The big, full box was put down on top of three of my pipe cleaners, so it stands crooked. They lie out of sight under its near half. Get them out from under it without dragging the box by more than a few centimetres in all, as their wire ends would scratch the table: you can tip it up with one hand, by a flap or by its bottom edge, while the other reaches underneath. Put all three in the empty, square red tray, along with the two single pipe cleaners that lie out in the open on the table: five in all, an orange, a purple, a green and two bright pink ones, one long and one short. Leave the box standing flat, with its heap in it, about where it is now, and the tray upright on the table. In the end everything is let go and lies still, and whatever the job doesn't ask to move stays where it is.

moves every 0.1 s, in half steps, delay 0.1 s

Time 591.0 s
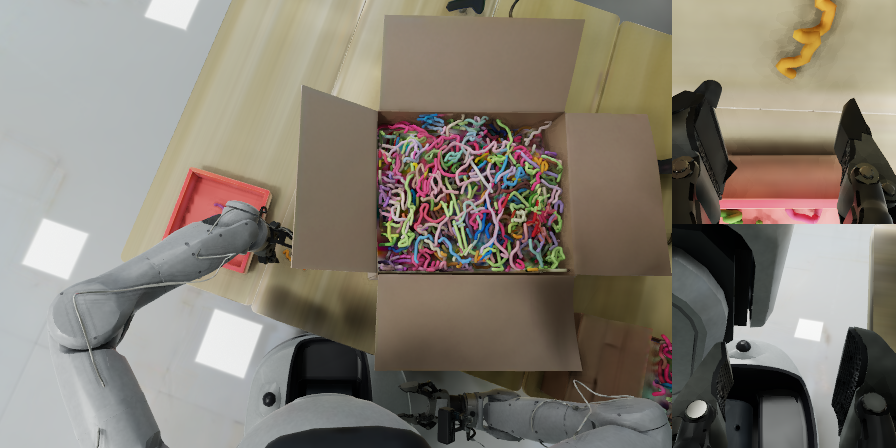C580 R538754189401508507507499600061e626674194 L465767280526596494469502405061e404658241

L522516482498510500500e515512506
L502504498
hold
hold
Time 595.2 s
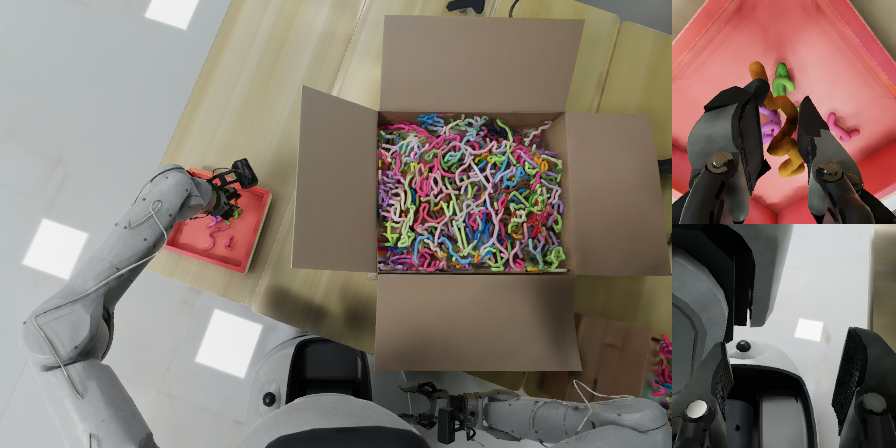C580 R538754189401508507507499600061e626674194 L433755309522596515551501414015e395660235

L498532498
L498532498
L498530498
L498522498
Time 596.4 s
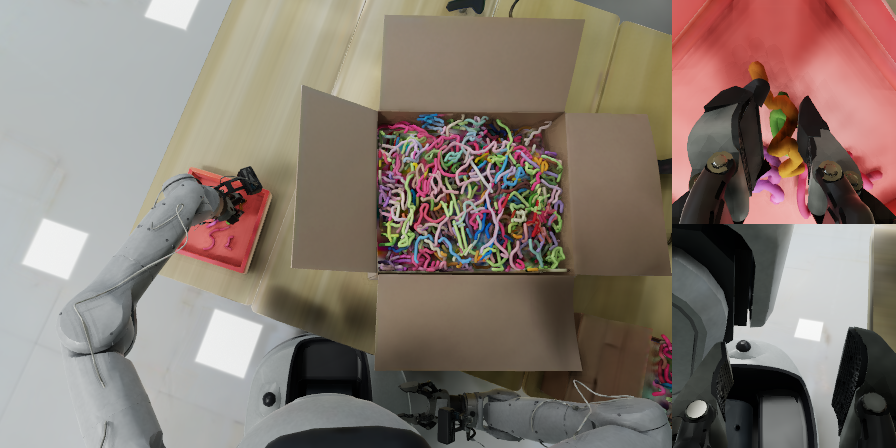C580 R538754189401508507507499600061e626674194 L433771309523596515551501414016e402668237

L498502500500500502516
hold
hold
hold
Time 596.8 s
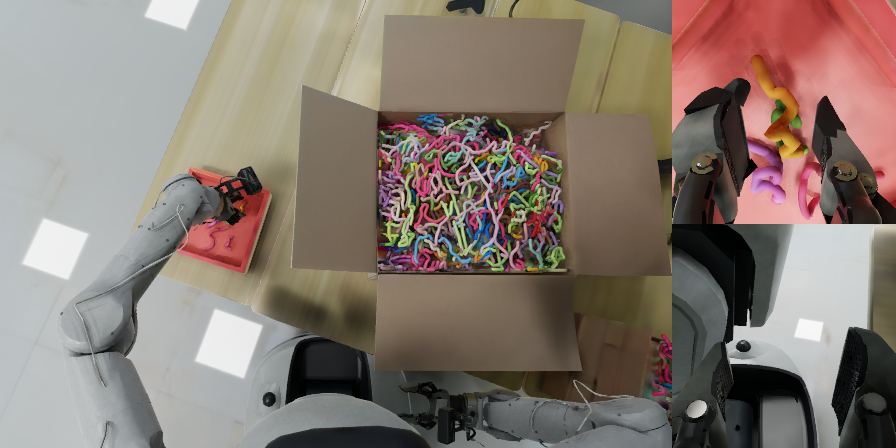C580 R538754189401508507507499600061e626674194 L433771309522596515551501414034e401667236

hold
L500462498
L500426498
L499408510502500498520
L501412508502500498520
L501414506502500498535
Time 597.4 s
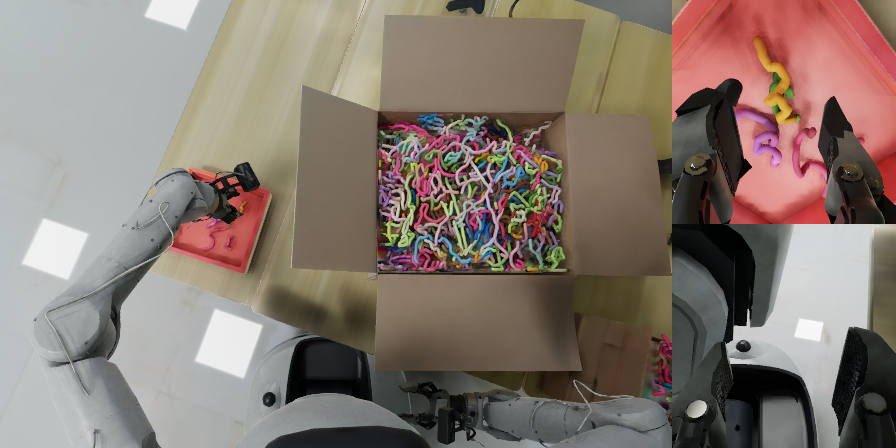C580 R538754189401508507507499600061e626674194 L433758308522597514551501414047e396661235

L501414506502500498526
L499414506502498498538
L499414506502498500526
L499448506502500500514
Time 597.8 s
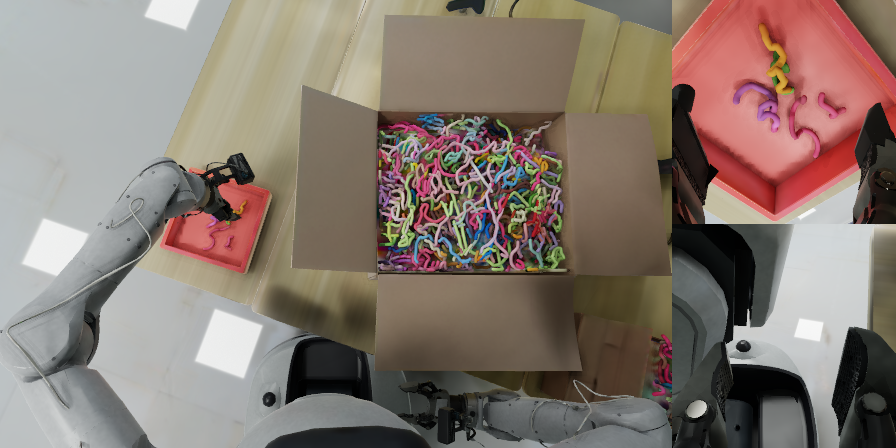C580 R538754189401508507507499600061e626674194 L433742308522597514551501414092e392654233

L501480506
hold
hold
hold
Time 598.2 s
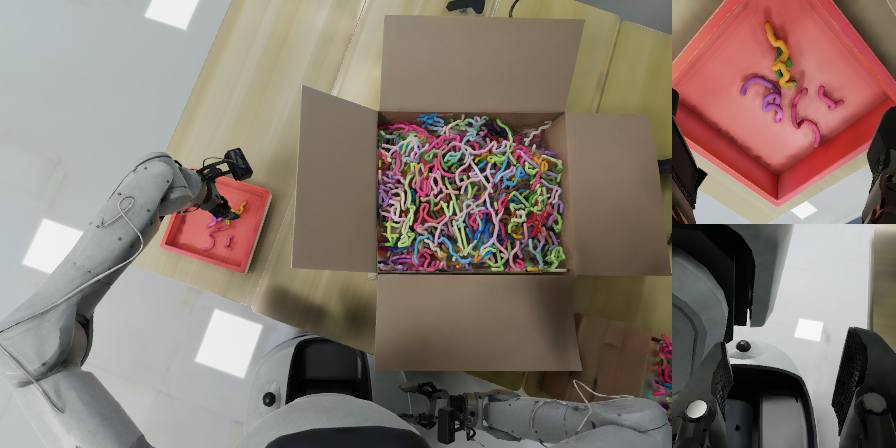C580 R538754189401508507507499600061e626674194 L433737309522596514551501414100e391651232

hold
hold
hold
hold
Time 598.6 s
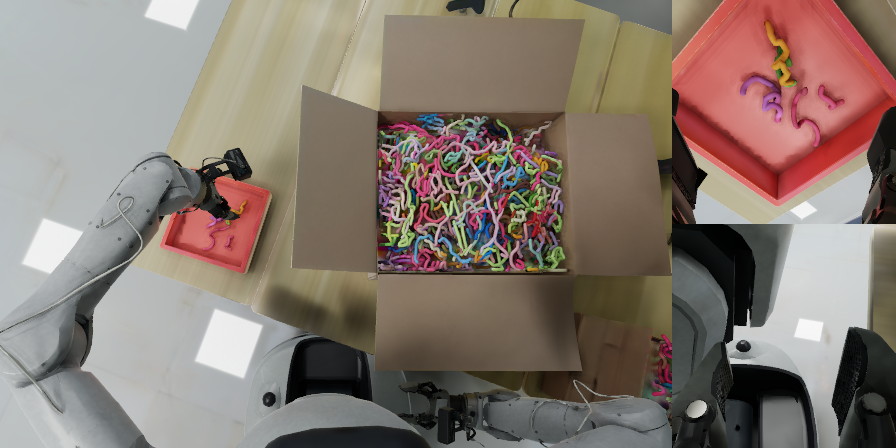C580 R538754189401508507507499600061e626674194 L433737309522596514551501414100e391651232

hold
hold
hold
hold
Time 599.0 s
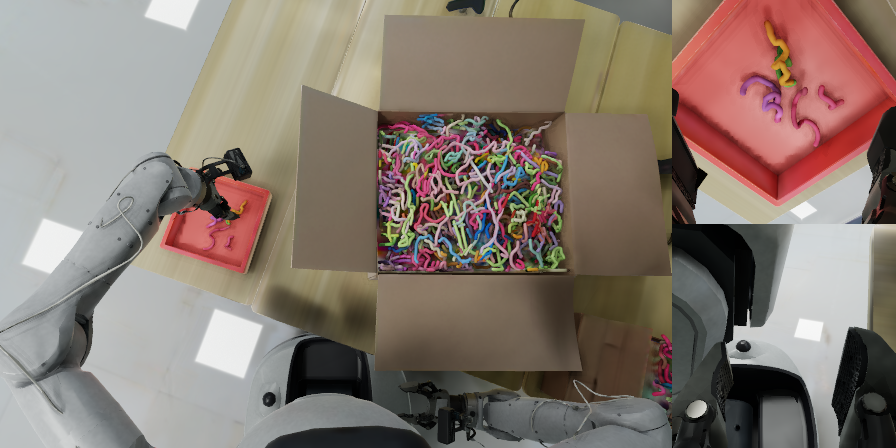C580 R538754189401508507507499600061e626674194 L433737309522596514551501414100e391651232

hold
hold
hold
hold
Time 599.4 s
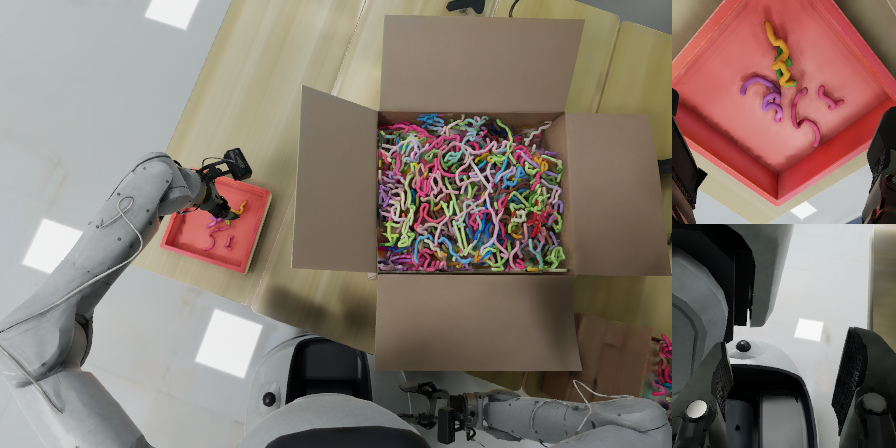C580 R538754189401508507507499600061e626674194 L433737309522596514551501414100e391651232

done
